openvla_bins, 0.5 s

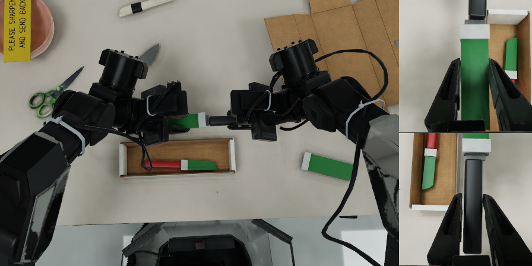R 67 -26 810, -70 16 70, -4 -98 18, 18. L -34 -23 812, 70 9 71, 7 98 -20, 27. Camera 909, 0 -19 -98

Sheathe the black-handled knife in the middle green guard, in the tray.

129 127 129 128 128 129 0 127 128 129 127 126 127 111
